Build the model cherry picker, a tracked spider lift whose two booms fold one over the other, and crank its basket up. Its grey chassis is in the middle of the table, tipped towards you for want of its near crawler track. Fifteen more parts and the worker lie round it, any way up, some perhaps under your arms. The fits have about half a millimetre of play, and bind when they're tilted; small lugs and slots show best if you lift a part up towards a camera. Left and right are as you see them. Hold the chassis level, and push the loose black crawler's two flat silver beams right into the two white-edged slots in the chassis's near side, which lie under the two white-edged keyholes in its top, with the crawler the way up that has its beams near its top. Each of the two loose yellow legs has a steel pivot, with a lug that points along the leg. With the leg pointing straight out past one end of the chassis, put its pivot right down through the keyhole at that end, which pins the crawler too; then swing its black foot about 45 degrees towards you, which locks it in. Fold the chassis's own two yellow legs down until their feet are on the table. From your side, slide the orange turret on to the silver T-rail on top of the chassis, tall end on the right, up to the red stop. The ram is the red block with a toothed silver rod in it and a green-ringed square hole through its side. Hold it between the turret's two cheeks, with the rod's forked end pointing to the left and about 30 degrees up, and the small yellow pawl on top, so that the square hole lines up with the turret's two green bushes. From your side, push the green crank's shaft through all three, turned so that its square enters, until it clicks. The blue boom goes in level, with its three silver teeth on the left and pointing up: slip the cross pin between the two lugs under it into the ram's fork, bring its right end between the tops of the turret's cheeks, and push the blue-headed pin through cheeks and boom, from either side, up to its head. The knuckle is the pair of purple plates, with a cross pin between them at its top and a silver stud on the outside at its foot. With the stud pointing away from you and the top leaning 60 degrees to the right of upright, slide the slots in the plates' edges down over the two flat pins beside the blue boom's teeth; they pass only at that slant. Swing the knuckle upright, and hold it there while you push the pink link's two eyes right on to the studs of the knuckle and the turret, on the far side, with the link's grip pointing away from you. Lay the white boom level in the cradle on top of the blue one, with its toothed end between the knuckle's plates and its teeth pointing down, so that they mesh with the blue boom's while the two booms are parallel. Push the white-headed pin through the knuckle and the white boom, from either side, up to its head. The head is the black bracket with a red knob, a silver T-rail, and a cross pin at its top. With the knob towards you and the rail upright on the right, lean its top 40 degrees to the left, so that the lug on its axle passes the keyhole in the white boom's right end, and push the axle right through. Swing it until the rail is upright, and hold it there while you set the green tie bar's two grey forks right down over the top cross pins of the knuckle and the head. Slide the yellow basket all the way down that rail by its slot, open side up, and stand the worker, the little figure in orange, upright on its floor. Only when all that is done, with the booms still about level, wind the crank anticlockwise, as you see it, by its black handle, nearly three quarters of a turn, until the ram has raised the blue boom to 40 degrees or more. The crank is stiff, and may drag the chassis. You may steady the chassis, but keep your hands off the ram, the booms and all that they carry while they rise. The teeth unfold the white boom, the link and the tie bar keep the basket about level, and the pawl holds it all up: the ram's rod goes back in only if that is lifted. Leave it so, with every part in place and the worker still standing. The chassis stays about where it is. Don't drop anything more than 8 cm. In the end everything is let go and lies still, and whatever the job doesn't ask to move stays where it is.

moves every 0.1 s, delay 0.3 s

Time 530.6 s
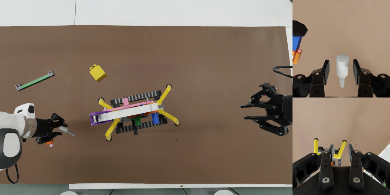C584 R581624252467594497524506403035e601545135 L400685234522597487552499585044e397548150

L499499500500500500474
L499499500500500500480
L499499500500500500480
L499499500500500500480
